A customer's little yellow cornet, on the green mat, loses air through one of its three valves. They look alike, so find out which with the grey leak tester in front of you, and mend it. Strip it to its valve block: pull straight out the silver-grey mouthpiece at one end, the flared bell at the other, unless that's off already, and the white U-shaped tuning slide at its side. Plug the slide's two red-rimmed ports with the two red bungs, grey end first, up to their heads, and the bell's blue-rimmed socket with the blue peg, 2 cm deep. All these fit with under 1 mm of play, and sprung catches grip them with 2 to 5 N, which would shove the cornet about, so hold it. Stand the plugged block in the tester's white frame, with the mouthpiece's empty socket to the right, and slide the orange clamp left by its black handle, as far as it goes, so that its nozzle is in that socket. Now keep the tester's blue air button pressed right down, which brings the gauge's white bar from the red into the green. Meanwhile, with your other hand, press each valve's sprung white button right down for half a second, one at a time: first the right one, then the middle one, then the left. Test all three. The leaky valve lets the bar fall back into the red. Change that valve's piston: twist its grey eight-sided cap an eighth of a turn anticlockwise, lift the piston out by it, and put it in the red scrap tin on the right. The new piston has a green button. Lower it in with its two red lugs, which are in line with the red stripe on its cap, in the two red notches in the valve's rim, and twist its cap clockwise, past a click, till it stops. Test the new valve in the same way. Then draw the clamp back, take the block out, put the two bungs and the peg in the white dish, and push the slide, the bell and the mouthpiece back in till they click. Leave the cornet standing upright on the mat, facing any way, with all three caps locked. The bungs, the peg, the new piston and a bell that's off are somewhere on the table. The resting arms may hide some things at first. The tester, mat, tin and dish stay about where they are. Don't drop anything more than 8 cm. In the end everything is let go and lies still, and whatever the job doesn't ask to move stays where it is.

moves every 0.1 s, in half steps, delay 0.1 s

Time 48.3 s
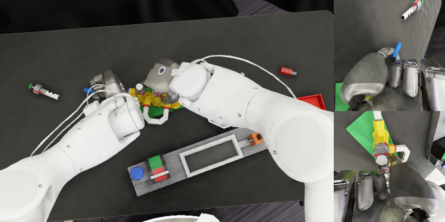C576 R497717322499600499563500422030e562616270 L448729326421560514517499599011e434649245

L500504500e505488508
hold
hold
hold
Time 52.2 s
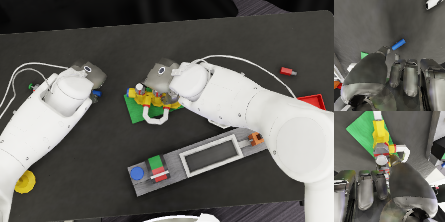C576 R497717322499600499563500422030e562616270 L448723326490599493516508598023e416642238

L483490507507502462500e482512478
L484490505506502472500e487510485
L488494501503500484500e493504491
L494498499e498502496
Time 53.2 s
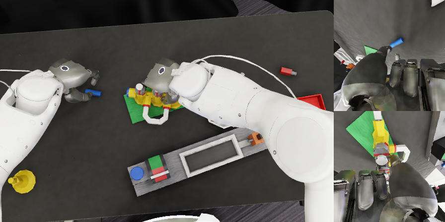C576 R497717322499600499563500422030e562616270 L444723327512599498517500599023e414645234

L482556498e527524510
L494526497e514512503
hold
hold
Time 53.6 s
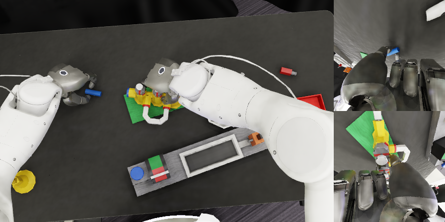C576 R497717322499600499563500422030e562616270 L441729327512599498517500599023e417648235

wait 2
L502502500
L502504500
L500504500
L500504500
L500504500
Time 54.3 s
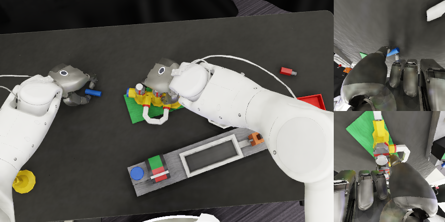C576 R497717322499600499563500422030e562616270 L441730327512599498517500599023e417648235

L500504500
L502504500
L502504500
L500506500
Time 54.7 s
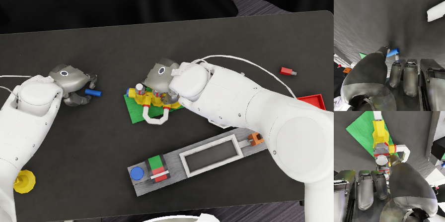C576 R497717322499600499563500422030e562616270 L442731327512599498517500599023e418648235

L500506498
L502504498
L500504500
L500504500
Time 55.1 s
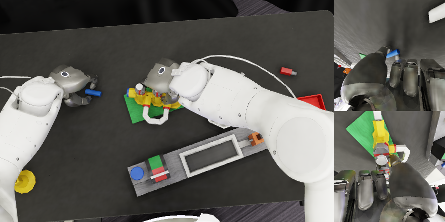C576 R497717322499600499563500422030e562616270 L442732327512599498517500599023e418649235

L500500500
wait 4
L500498500
hold
hold
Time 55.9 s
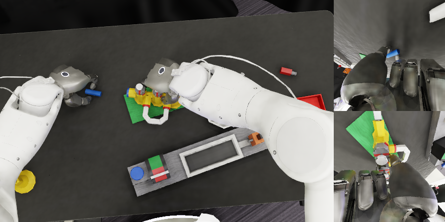C576 R497717322499600499563500422030e562616270 L442732327512599498517500598023e418649235

hold
hold
L500500500500500500476
L500500500500500500476
L500500500500500500491
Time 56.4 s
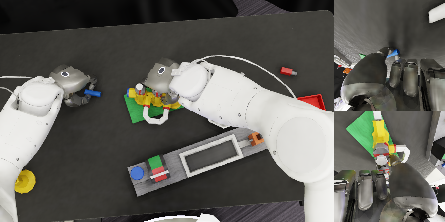C576 R497717322499600499563500422030e562616270 L442732327512599498517500598013e418648235

L500500500500500500491
L500500500500500500491
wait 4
L500470500
L500440500
L496460502
L498492502
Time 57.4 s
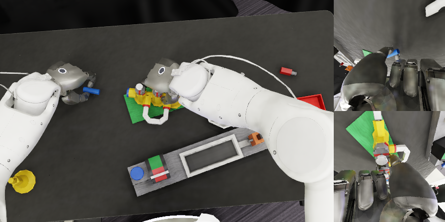C576 R497717322499600499563500422030e562616270 L441724327512599498517500598013e414645234

hold
hold
hold
L530502499500498498491e504510498
L591500498498492500491e516530495
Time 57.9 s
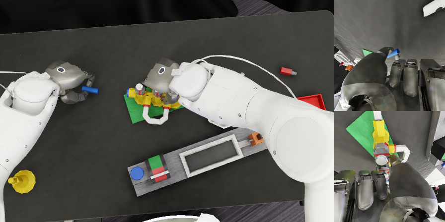C576 R497717322499600499563500422030e562616270 L444724327512599498516500599013e415647233

L621490497498490502491e527546492
L589484496502492500491e521538492
L532494497e507516495
hold
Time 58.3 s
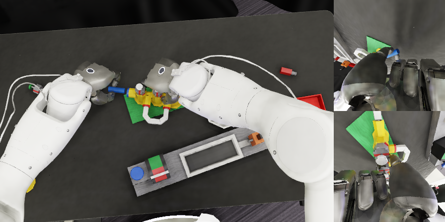C576 R497717322499600499563500422030e562616270 L462722326512599499511500599013e418653232

hold
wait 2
L502502498
L504502496
L505502494
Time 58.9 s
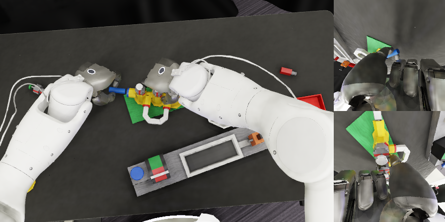C576 R497717322499600499563500422030e562616270 L462723326512599499511500599013e418653232

L502502496
L504500498
L506500499
L506500499
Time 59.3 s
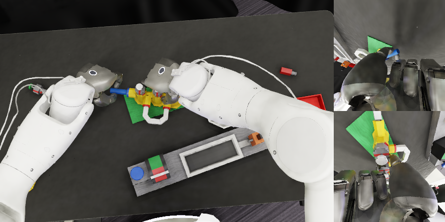C576 R497717322499600499563500422030e562616270 L463723325511599499511500599013e418653232

L508500501
L508500501
L508500499
L510498499
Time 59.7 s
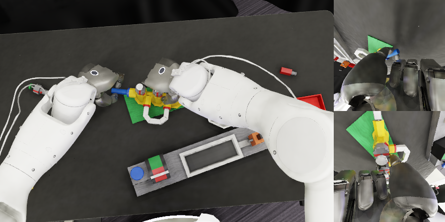C576 R498717322499600499562500422030e562616270 L464723325511599499510500599013e418654232

L512500497
L510500499
L508500499
L508500499
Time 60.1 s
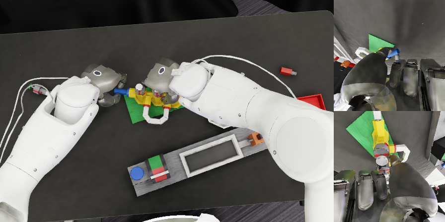C576 R497717322499600499562500422030e562616270 L466723325511599499511500599013e419654232

L506500499
L508500499
L508500499
L508500499
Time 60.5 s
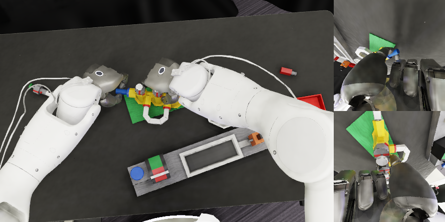C576 R498717322499600499562500422030e562616270 L467723325511599499510500599013e419654232

L510500499
L510500499
L510500499
L508498499
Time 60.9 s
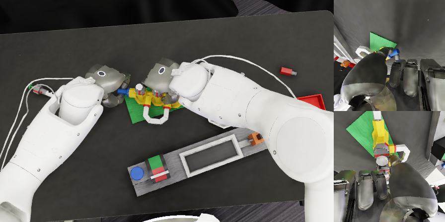C576 R498717322499600499562500422030e562616270 L469723325511599499510500599013e420654232

L510498497
L512500497
L510500499
L508498499
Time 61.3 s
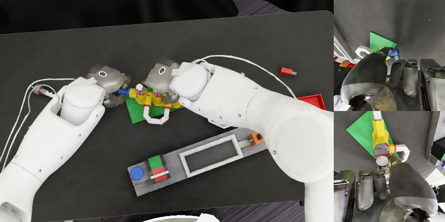C576 R498717322499600499562499422030e562616270 L469723325510599499510500600013e420655232

L508498499
L508498499
L508498499
L508498499
L508498499
L508498499
L502498498500500498517
L496500500500500500517
L498500502500500500511
hold
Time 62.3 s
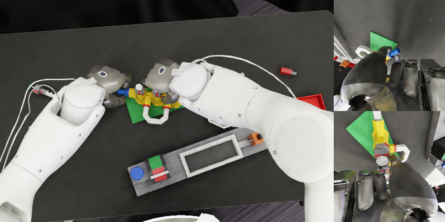C576 R497717322499600499563500422030e562616270 L469723325511599499510500600023e420654232

L494478499
L488458501
L484452503500500500519
L486452503500500500519
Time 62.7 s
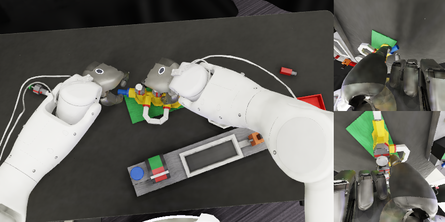C576 R497717322499600499563500422030e562616270 L467716325511599499510500599034e417652232

L490472501500500500509
L496494500
hold
hold
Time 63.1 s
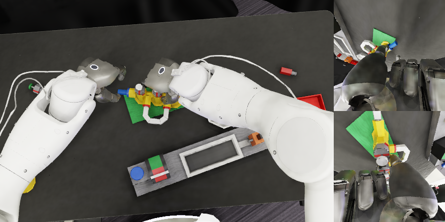C576 R497717322499600499563500422030e562616270 L466712325510599499510500600042e415651231

hold
R502498500
R502496500
R500496502500486500490
R500498502500474502490
R500502500498472502490e508522501
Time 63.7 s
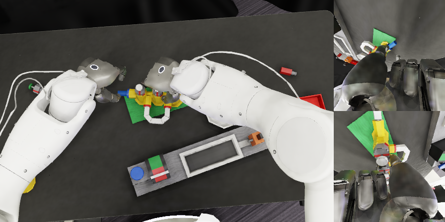C576 R497716322498600499570500429030e562617270 L466712325511599499510500600042e415651231

R500502500498470502490e506526501
R502500500498470502490
R500500500498472502490
R498502500500484502490
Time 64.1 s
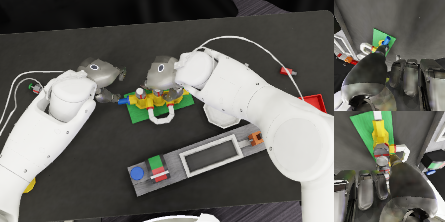C576 R498716322498600496584500446030e562621270 L466712325511599499510500600042e415651231

hold
hold
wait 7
R500504500
R500504500
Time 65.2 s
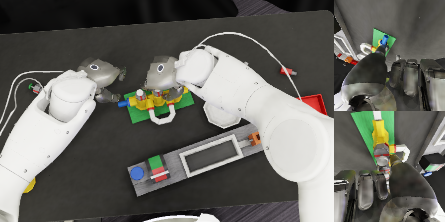C576 R497717322497600497585500448030e561622270 L466712325511599499510500600042e415651231

R500504500
R500504500
R500504500e510514499
R500504500e512516499
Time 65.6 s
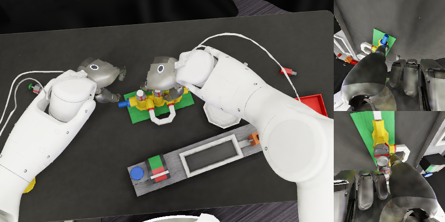C576 R497718322497600497586500449030e562623270 L466712325511599499510500600042e415651231

R502506500
R500500500
R500500500
hold
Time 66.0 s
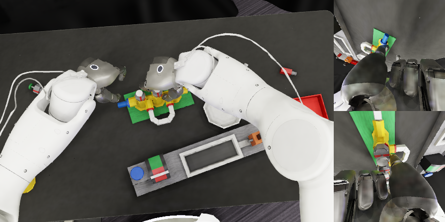C576 R497718322497600497586501448030e563624270 L466712325511599499510500600042e415651231

hold
R502502500500500500518
R502502500500500500518
R500500500500500500515
hold
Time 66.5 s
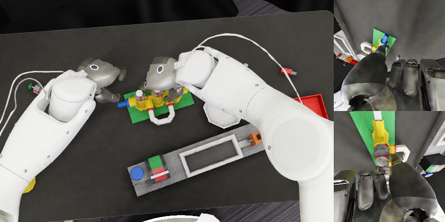C576 R497718322497600497586501448041e563624270 L466712325511599499510500600042e415651231

hold
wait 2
R500470500
R500438500
R500428504
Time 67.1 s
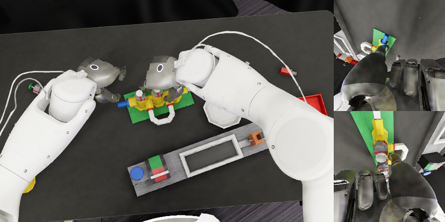C576 R497711322497600497586501448041e564620270 L466712325511599499510500600042e415651231

R500430502
R500460500500500500481
R500492500500500500481
R500500498500500500494
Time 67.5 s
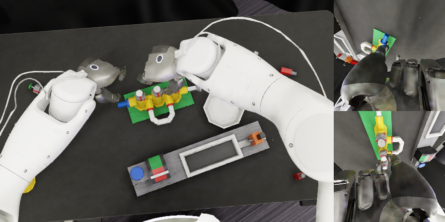C576 R497702322497600497585501448024e567613270 L466712325511599499510500600042e415651231

hold
hold
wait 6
R500470500
R500440500
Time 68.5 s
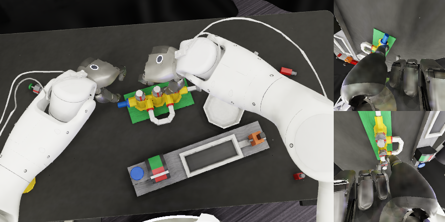C576 R497700322497600497586501448024e567611269 L466712325511599499510500600042e415651231

R500462502
R500492500
hold
hold
